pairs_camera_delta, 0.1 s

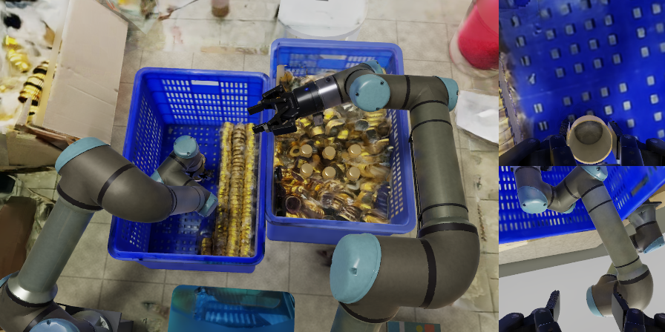R 12 -116 1036, -93 33 18, 18 81 -55, 59. L -199 40 1588, 0 32 95, -96 -27 9, 45. Camera 1550, 0 -33 -94

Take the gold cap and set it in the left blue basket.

R: rotation rx=+0.1 ry=+0.0 rz=+0.0 grip=-1 | L: position x=+0 y=+1 z=+4 rotation rx=+0.0 ry=-0.1 rz=+0.1 grip=-40
